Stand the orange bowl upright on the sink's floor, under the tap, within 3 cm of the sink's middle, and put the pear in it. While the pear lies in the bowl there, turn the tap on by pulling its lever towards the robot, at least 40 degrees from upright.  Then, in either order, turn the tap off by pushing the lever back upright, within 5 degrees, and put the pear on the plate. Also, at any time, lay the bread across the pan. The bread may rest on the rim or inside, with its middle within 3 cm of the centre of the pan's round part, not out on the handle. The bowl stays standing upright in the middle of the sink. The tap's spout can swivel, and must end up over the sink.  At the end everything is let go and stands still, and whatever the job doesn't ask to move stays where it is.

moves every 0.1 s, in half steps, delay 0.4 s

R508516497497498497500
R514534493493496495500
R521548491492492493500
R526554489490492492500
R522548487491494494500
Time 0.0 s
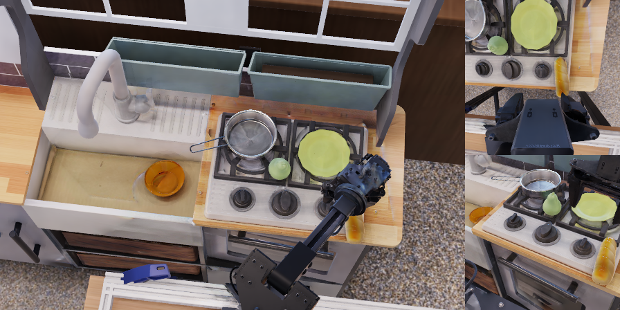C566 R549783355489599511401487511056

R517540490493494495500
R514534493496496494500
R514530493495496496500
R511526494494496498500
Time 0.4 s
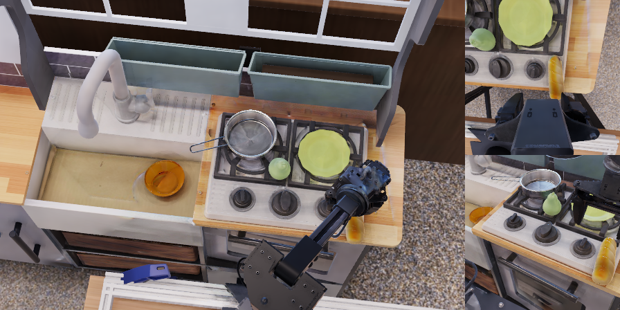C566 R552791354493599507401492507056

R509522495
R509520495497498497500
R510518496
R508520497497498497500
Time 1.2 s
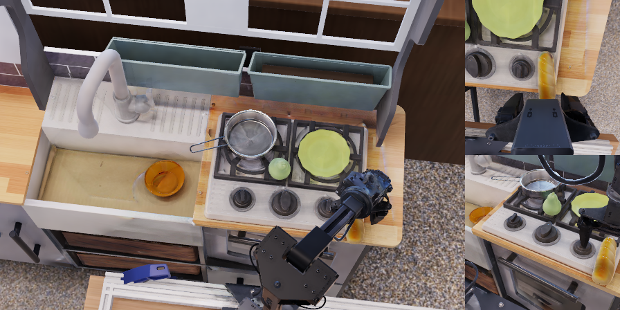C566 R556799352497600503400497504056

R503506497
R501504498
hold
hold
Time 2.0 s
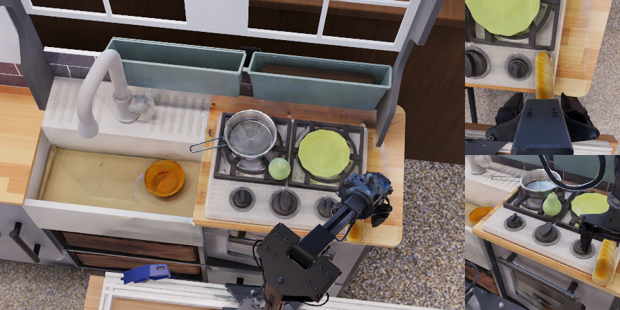C566 R557801352498600502400498503056

R500544496
R499536497
R498524499
R499520497
R498510499500500500494
R498504499500500500494
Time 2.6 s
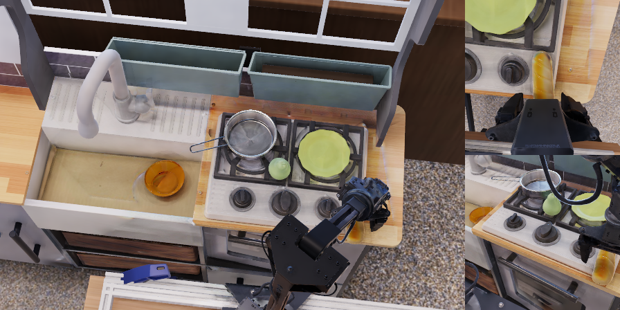C566 R558808352499600502400499503056

R500500500500500500488
R500500500500500500488
R498500499500500500488
R500498500500500500488
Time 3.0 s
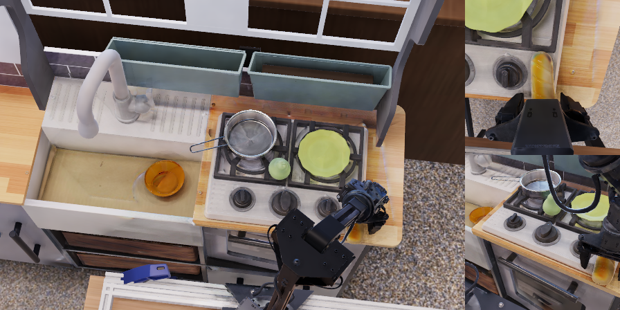C566 R557811352499600501400499503053

R500498500500500500488
R500500500500500500488
R500500500500500500488
R500500500500500500488
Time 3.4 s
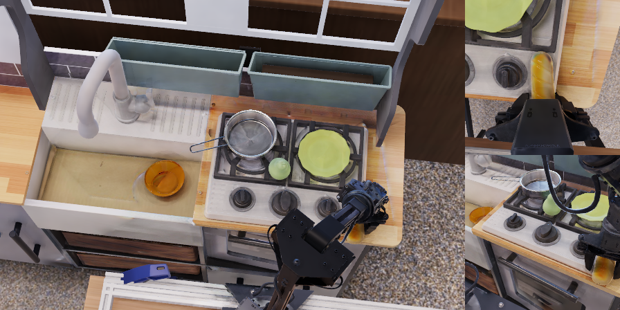C566 R557811352499600501400499503036

R500500500500500500488
R500500500500500500494
R500500500500500500494
R500482500500500500494
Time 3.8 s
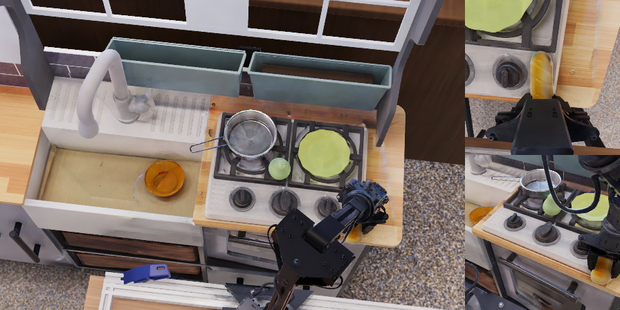C566 R557811351499600501400499503029

R500466500500500500504
R500444500
R501426503
R505448504
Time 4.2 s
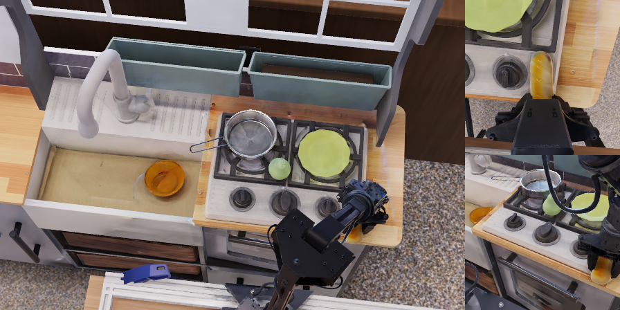C566 R557811351499600501400499503029

R503480503
R500494500
hold
hold
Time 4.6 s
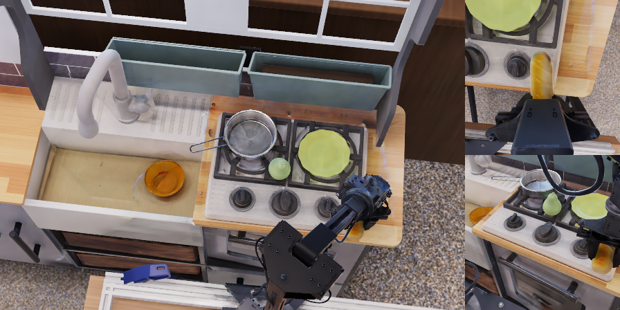C566 R557802351498600501400498502029

hold
hold
hold
hold
hold
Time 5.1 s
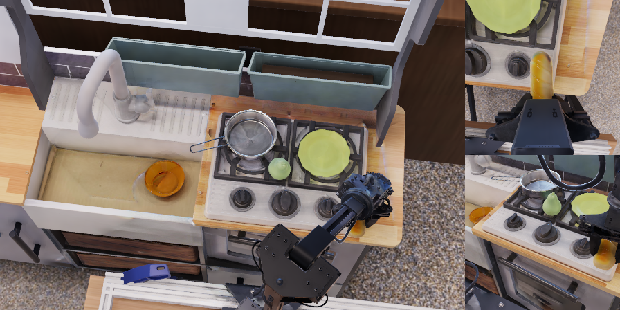C566 R557800351498600501400498502029

R485484516504500500500
R466470530508498501500
R455464542511496500500
R448466548513496499500
R444468548514496502500
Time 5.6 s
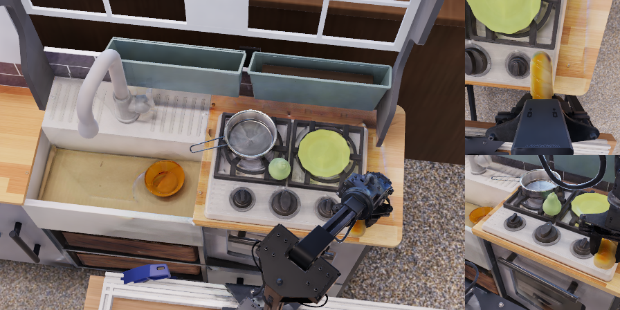C566 R557800351498600501400498503029

R464480531508496501500
R464484531508496501500
R451484541510498502500
R440478551512496503500
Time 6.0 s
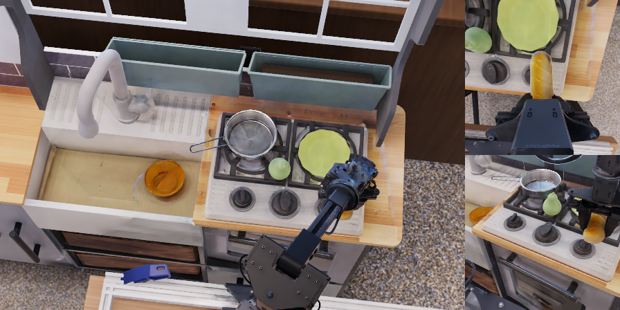C566 R550793358500600507400500501029

R460486534508496501500
R460492534508496501500
R447492545510498502500
R437492554513496501500
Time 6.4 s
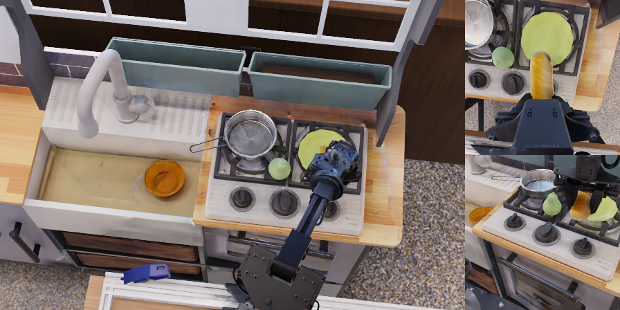C566 R542789365499599513400499500029

R459496537511496500500
R460508534508496501500
R451514547511498500500
R440518553513496501500
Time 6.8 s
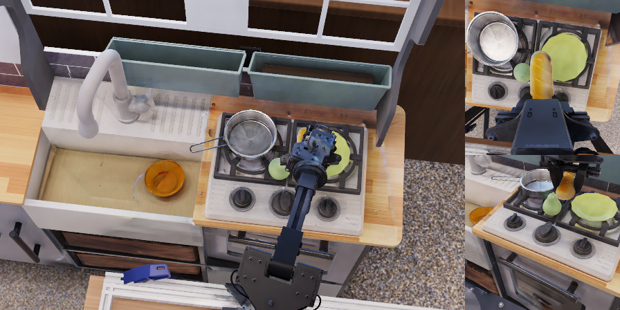C566 R533786372499598519400499499029

R456514534508494501500
R463526528508496501500
R458538539511498500500
R453546537508496501500
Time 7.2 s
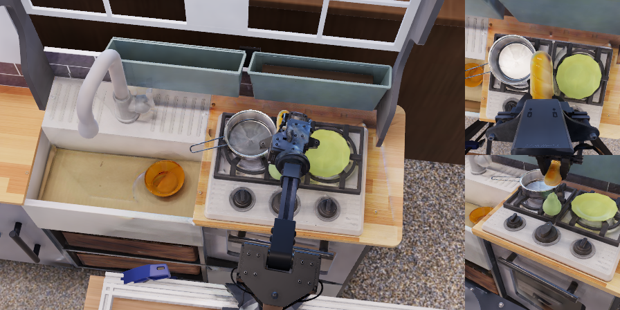C566 R525787380498596526400499499029

R461552527508496501500
R471554523508496501500
R480550511
R486544503
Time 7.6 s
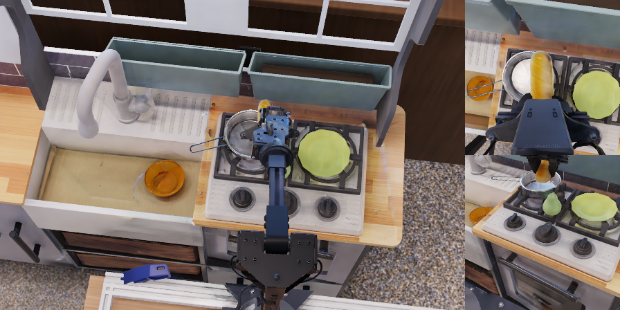C566 R517792387497594533400498498029

R490532503
R491526501
R494516500502502501516
R494510500500500500516
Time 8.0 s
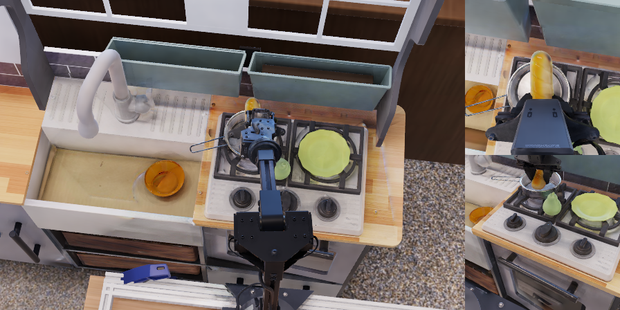C566 R513800392497593538400498496029

R494508500500500500510
R494508498
R494506500
R494506500
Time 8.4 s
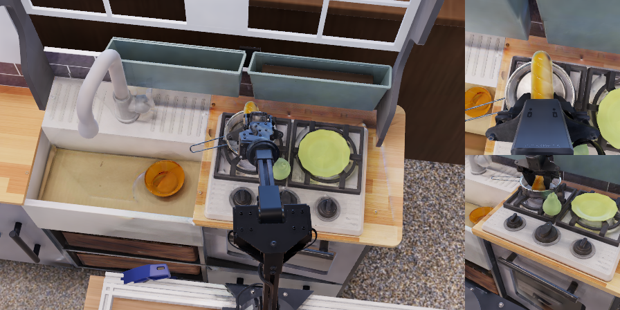C566 R512803393497593538400498497038

R496506498
R498486499
R500468500
R500444500
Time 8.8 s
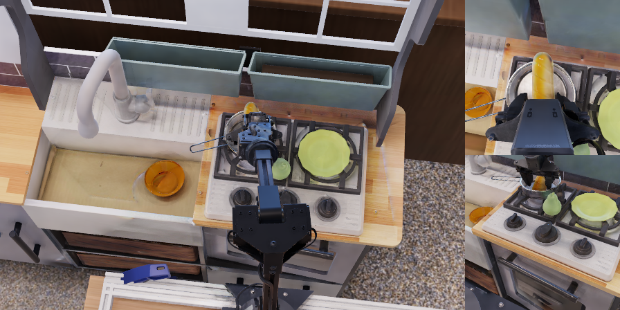C566 R512803393497592538400498497043

R499424502
R498444504
R499476502
R501494498
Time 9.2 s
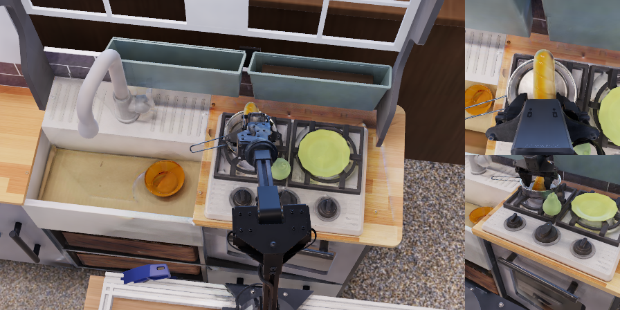C566 R512802392497593536400498497043

hold
hold
hold
hold
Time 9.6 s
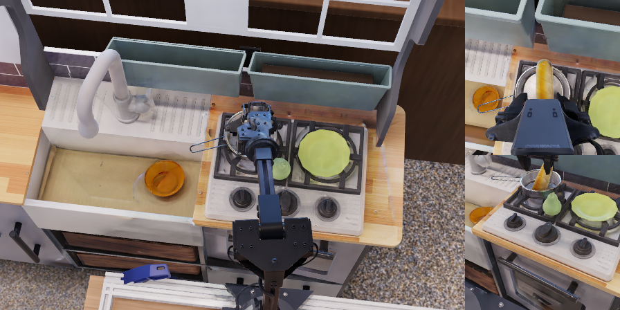C566 R511793393497592538400498496043

hold
hold
R487494480499496497500
R473490459498494495500
R454480453498492495494
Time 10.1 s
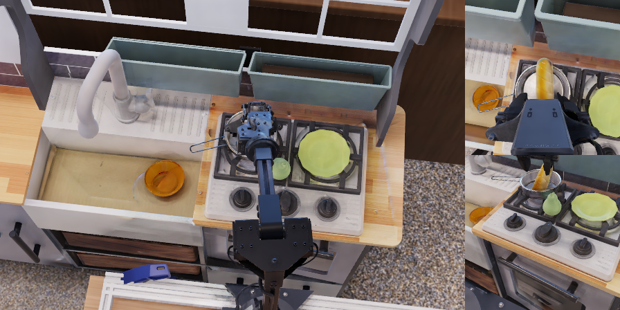C566 R511793392497593537400498496043

R445476456496492494494
R445476460496490494500
R440480467498490495495
R435482474498492495495
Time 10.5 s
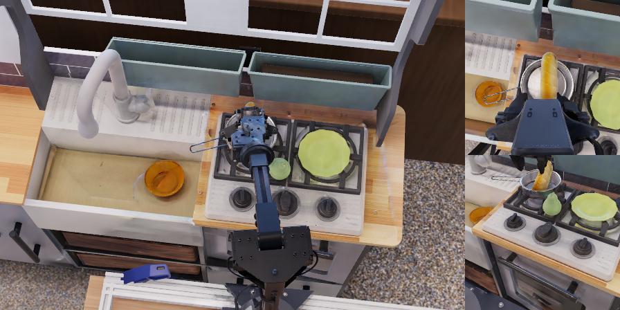C566 R508791388498593537400500495043

R433484475497490492500
R429496484497490492494
R426508491498490495495
R428514492496490494500
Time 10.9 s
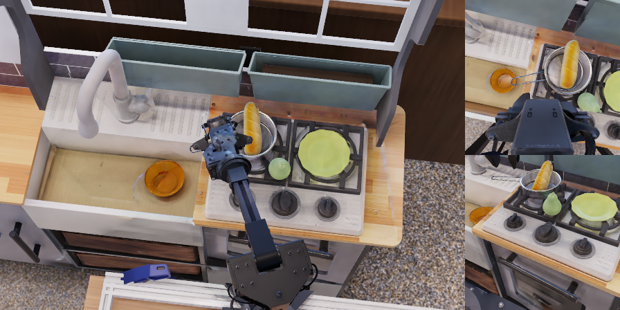C566 R497787380501594534401504490035

R439538497492490493495
R446552506497490492495
R453560509497492492500
R461566512496490494494
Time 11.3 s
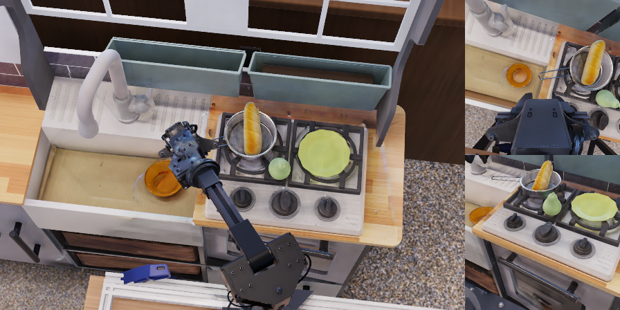C566 R483785377503594533401509485030

R471572514496492494495
R477574514496494494500
R480574513496492494500
R485576516496492494500
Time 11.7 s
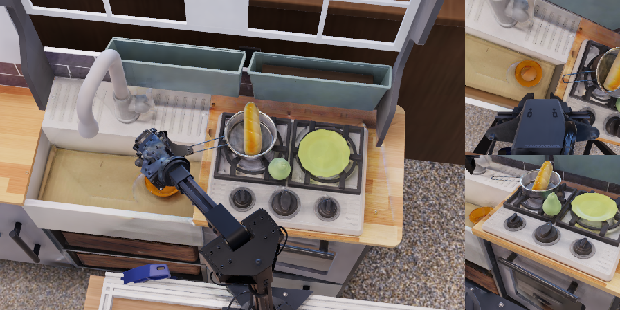C566 R474794378508595529403514480024

R488572514496492494500
R492548510499494497500
R495540507498496499500
R495538507
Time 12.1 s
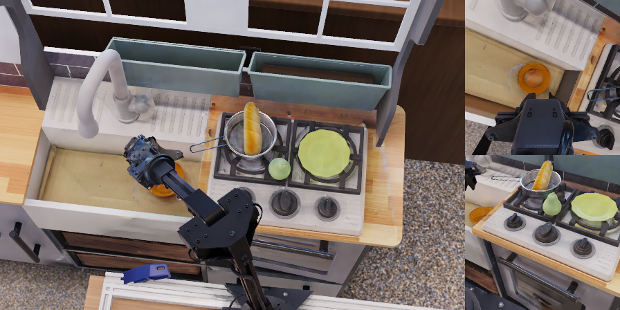C566 R470808381511596527405519475021

R495538507499496497500
R498532506
R497524507
R498522506500498500500
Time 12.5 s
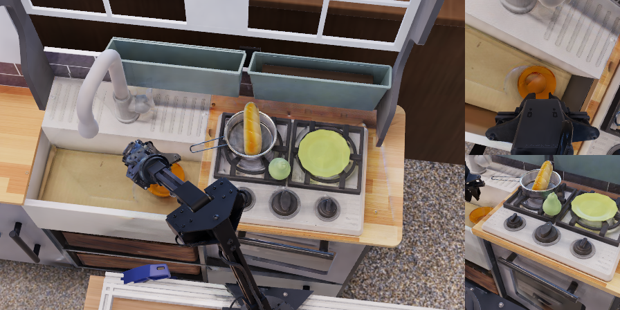C566 R469817383513596526406521471021

R498520506
R496520505500496500500
R498520506
R498518506
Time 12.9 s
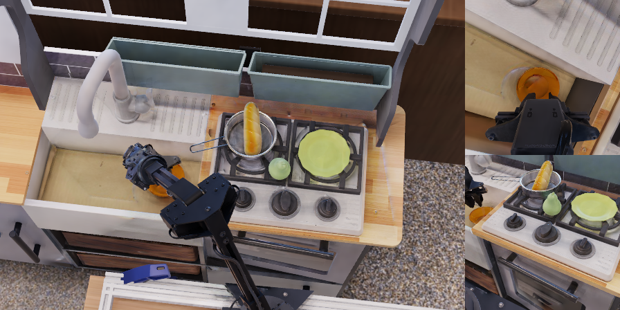C566 R469822384515596525407523470021

R498512504
R499506502
R499504502
R498504504
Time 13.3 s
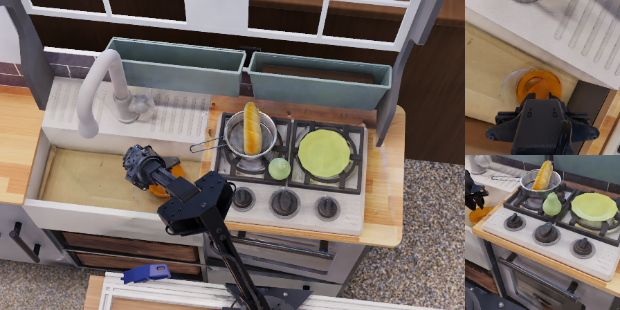C566 R468825385516595525408523469021

R498504504
R499504502
hold
hold
hold
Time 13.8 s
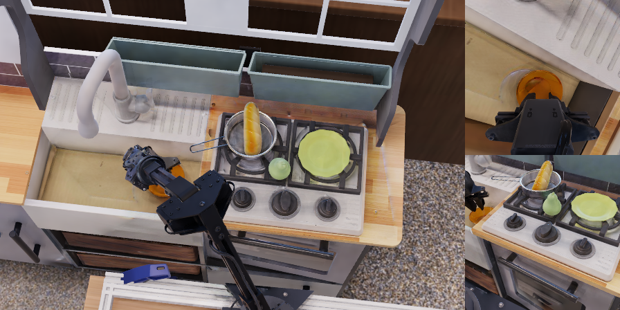C566 R468826385515595526408523468021

hold
hold
R499520497
R499538497
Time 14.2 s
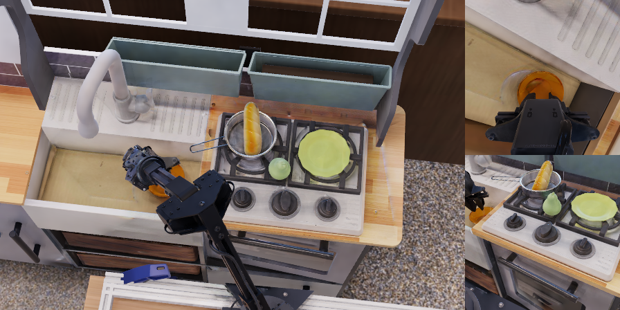C566 R468826385515595526408523468021

R496548494
R487544495497498501500
R465524496500498506500
R447508493501498509500
R437500492504496510500
R434500488502496512500
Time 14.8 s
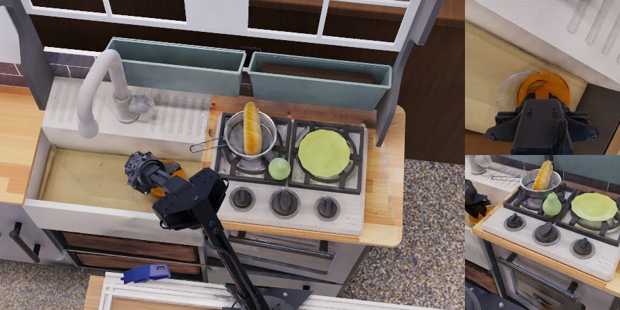C566 R468833385515595526408523469021

R439502490500498511500
R443502492503498510500
R454502492501498507500
R463500491500498506500
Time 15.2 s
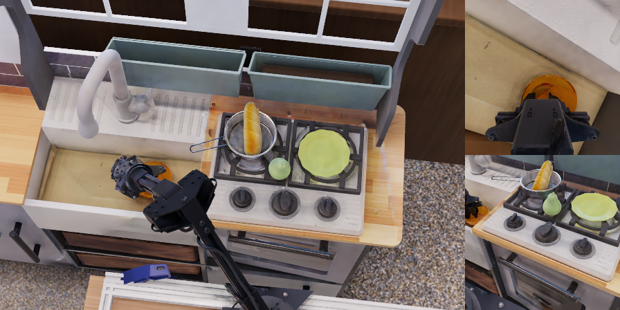C566 R459835385509595528408519467021

R473500493
R481500494501500503500
R487486495
R493468495
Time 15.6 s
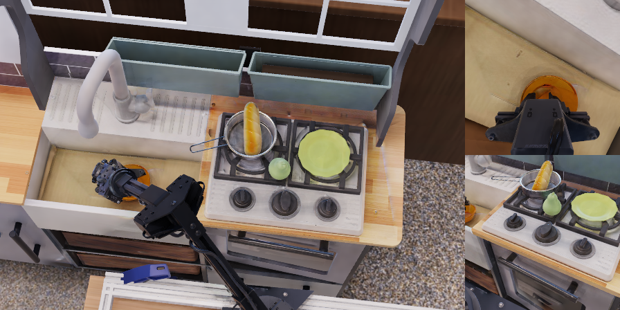C566 R449836384503595530407514465021

R495446496
R498426499
R496448498
R499480497
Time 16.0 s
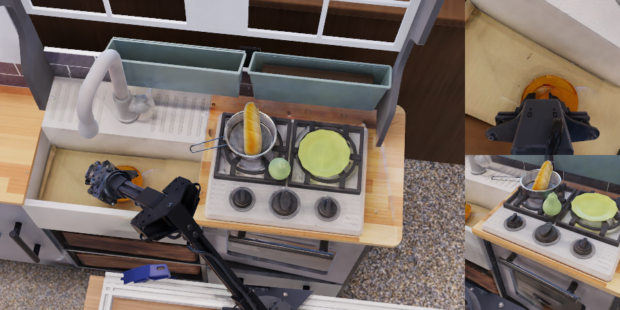C566 R445835383501595530407512466021

R502498494
R503500493
R503500493
R503500493
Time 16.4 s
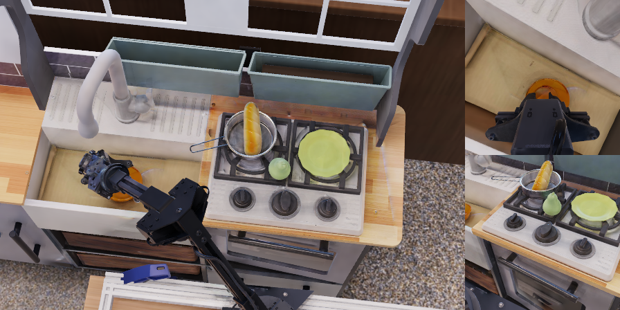C566 R444824384499595532407511466021

hold
hold
hold
hold
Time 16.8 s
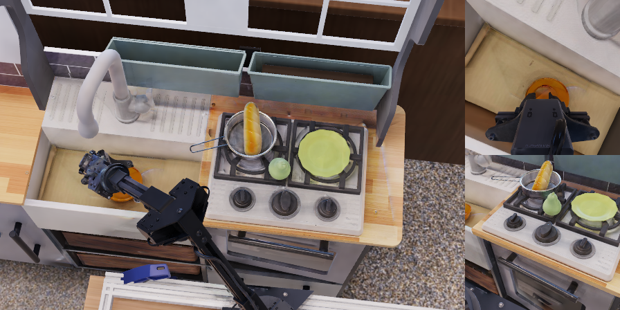C566 R444824384499595532407511466021

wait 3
R520492493
R544486483499500502500
R554472483502502505504
R557464487506502507500
R558464491506502507500
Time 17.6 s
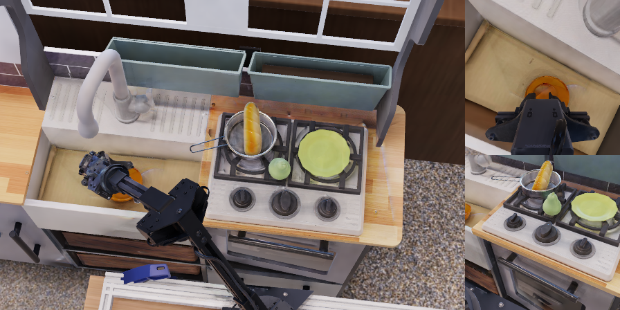C566 R445825382501595530407512466021

R558464491504504506506
R559460492506504507505
R559460494506502507500
R561460494506502507505
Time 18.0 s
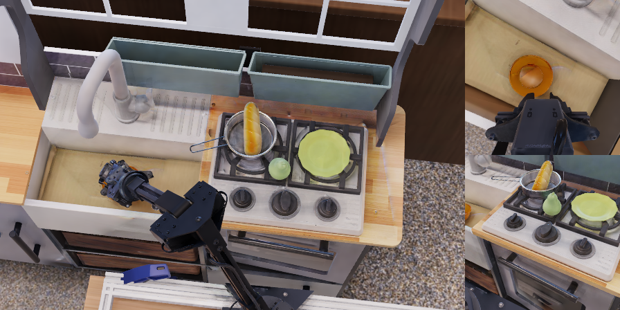C566 R456821376500596529407511466024

R562460497505504509505
R559460498505504509500
R558458500506506507505
R563458500506506507505
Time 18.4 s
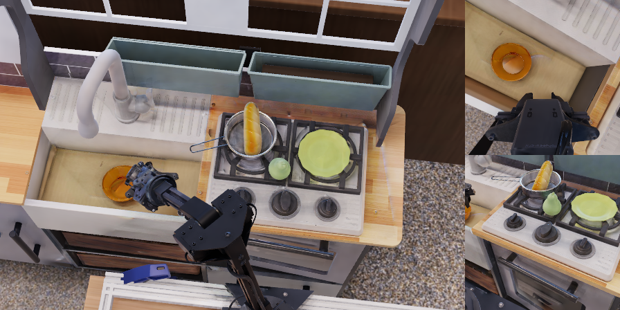C566 R468815373499595530407510466029

R561460499506504507500
R565462500507506505505
R568462502507506505505
R566462501505506504500
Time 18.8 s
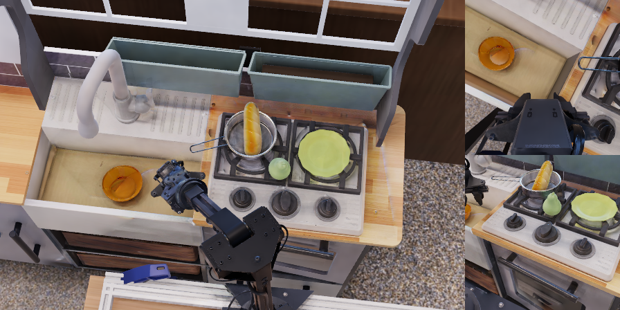C566 R480808371496595531406507466036

R570466503503508503505
R571466505505506504505
R571466505505508504500
R573472506503508503500
